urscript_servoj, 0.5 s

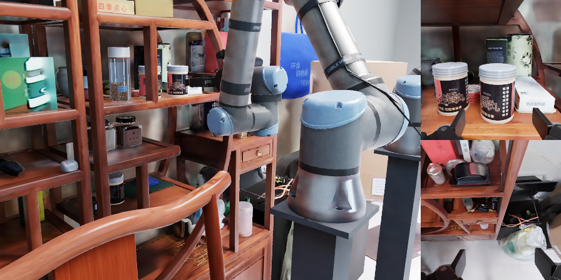R joints -73 -53 -113 -77 81 16, 374 -375 415, 49 -2 -87, -3 -100 1, 88. L joints -102 -124 -135 74 101 -1, 554 109 215, 100 -1 -7, -1 -100 0, 88. Camera -292 985 311, 65 -73 -23, -75 -67 0
servoj([-1.2725, -0.9223, -1.9642, -1.3372, 1.4068, 0.2746]) # right
rq_move(0) # right
servoj([-1.7745, -2.1566, -2.3556, 1.2999, 1.7685, -0.0209]) # left
rq_move(0) # left

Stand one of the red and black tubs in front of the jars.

servoj([-1.7585, -2.1784, -2.2634, 1.2314, 1.7525, -0.0215]) # left
rq_move(1) # left
